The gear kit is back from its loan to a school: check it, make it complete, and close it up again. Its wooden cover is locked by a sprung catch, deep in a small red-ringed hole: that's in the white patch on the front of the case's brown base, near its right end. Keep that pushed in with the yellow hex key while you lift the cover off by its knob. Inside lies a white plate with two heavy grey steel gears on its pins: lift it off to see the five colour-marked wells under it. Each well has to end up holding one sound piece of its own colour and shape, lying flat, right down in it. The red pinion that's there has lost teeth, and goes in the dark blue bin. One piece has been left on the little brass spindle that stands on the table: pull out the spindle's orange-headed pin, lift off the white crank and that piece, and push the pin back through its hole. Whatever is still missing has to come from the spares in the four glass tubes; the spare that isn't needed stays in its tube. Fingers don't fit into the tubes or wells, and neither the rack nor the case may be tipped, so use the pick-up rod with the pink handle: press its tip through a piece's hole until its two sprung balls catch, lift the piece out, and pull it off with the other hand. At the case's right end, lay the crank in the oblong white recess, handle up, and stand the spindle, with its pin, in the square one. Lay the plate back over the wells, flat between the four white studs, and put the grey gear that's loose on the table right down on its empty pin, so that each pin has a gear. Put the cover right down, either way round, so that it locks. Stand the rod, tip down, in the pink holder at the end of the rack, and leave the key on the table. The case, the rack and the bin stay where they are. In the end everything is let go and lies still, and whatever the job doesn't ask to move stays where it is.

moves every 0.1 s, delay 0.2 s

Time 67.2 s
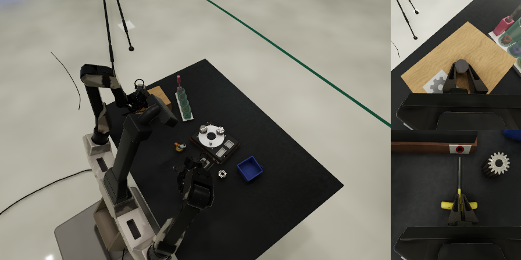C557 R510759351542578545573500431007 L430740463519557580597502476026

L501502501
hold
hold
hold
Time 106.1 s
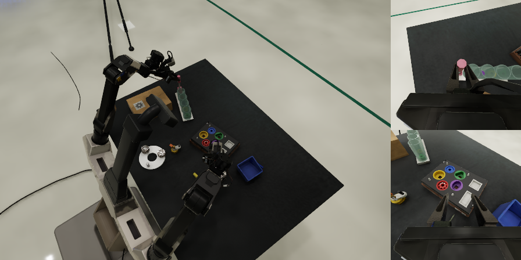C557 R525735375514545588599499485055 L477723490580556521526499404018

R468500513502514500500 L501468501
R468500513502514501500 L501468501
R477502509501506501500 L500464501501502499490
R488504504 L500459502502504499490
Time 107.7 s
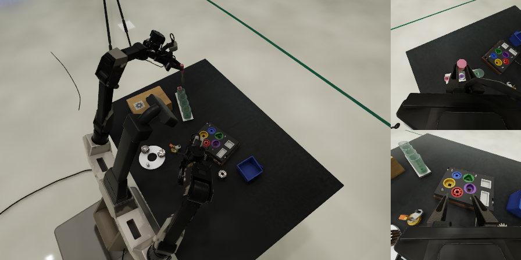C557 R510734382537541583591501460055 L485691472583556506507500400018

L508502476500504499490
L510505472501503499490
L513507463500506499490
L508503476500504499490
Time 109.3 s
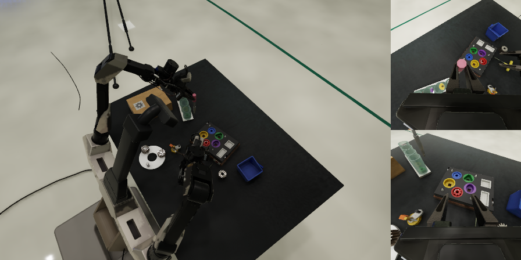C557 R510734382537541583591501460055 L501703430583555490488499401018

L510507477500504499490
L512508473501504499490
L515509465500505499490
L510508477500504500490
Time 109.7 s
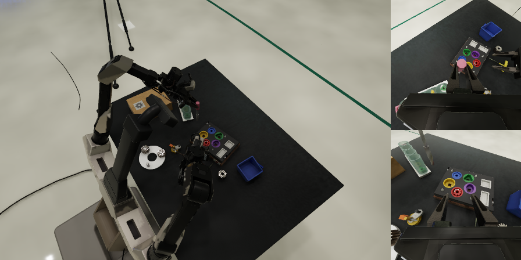C557 R510734382537541583591501460055 L505705420582555485483499401018

L510509477500504500490
L513508473501504499490
L514507468501505499490
L509509477500504500490
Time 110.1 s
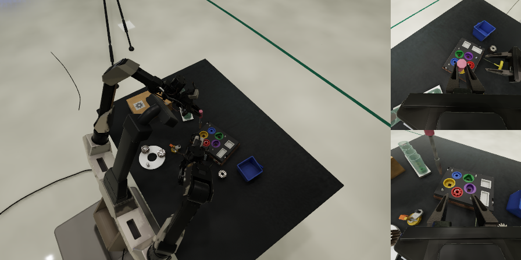C557 R510734382537541583591501460055 L509709409581555481478499403018

L508506482
L508505484501502500490
L508503484
L507504487500502499490
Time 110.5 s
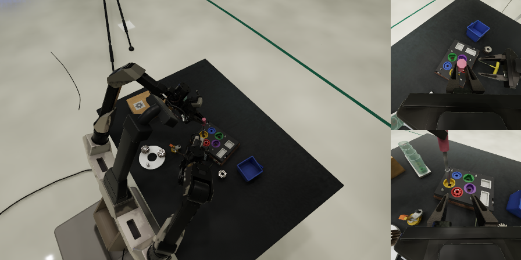C557 R510734382537541583591501460055 L512712400580556478474499404018

L506504489
L505502492501502499490
L504501493
L504501494
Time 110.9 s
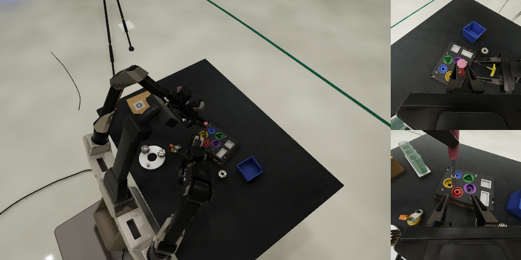C557 R510734382537541583591501460055 L514713395580555476471499404018

L505501494
L505501494500501499490
L504500497
L502499500
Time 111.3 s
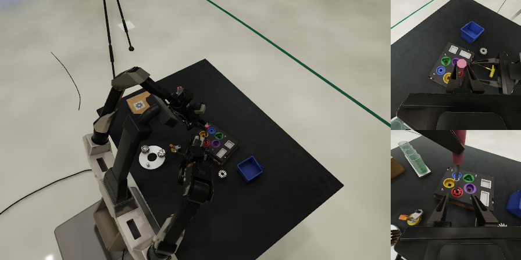C557 R510734382537541583591501460055 L515714392579555475470500405018

L502498501
L502498501
L501498501
L501498501
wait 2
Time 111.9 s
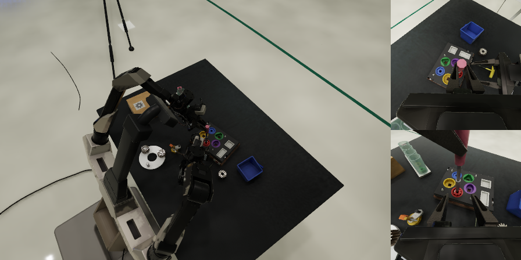C557 R510734382537541583591501460055 L516714392579555475470500405018

hold
L499502503499500500490
L498504504498499500490
L498509503499499501490
L499511502501500502490
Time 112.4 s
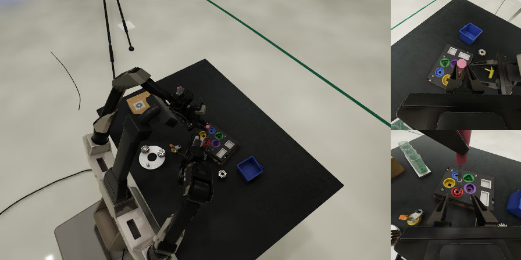C557 R510734382537541583591501460055 L516714391580554473469499405018

L499511501
L499511501
L499513501
L500513502
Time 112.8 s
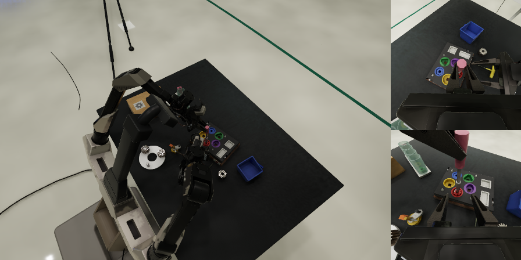C557 R510734382537541583591501460055 L516717391580554474469499405018

L499511501
L499512500
L499514500
L498517500
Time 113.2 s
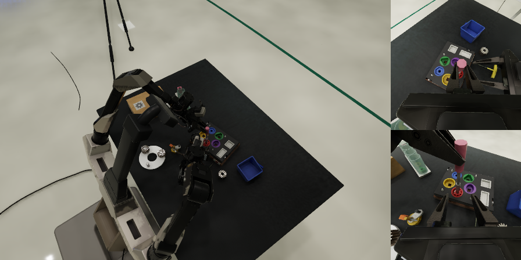C557 R510734382537541583591501460055 L516719392580554474469499405018

L498515500
L498508501
L499504501
L499503500
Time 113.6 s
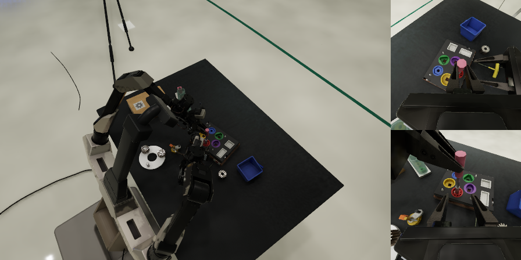C557 R510734382537541583591501460055 L516722392580554474469499405018

L499503500
L498503500
L499503500
L499503501
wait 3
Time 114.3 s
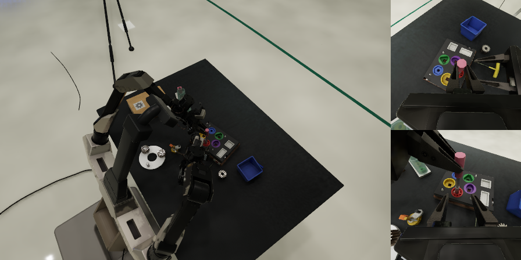C557 R510734382537541583591501460055 L516723392580555474469499405018

R502500503 L500493500499500500490
R504500506 L500484500
R505500508 L500480499
R504501508 L500479499
R503502508 L501477499
R503502508 L501476498
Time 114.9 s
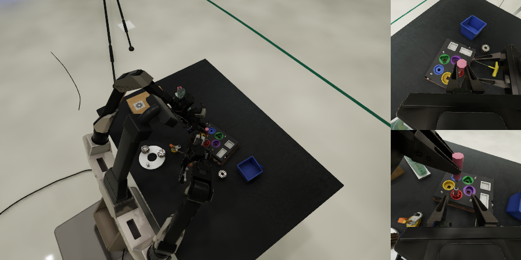C557 R512733383537541584591501459055 L515721392578557474469499405018

R503501508 L505474504
R504501508 L510473510500501498490
R503501505 L509479510
R504503509 L506486507
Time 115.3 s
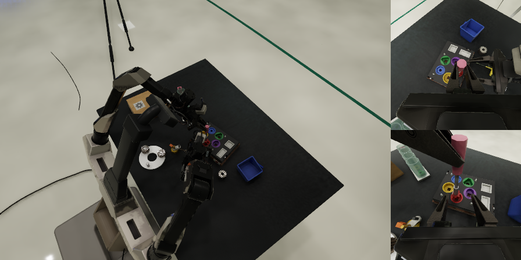C557 R513733386537541584591501459055 L516714393577557473468498405018

R505504513 L503492503
R506505514 L503492503
R504504508 L503493502
R503504507 L502495502
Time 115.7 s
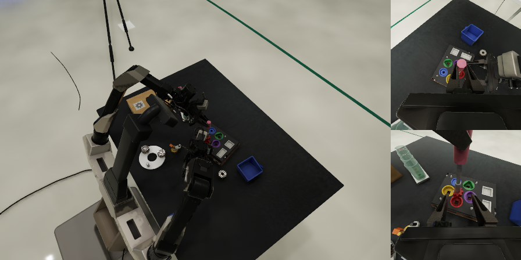C557 R515734390537541584591501459055 L517710395578556473468499405018

R503503507 L501496501
R503503508 L501496501
R503503507 L501496500
R503503507 L501496500
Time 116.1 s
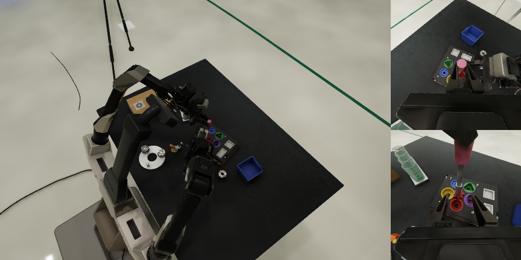C557 R516734393537541584591501459055 L518709395578556473468499405018

R503503507 L501497500
R502503505 L501498500
R501502502
hold
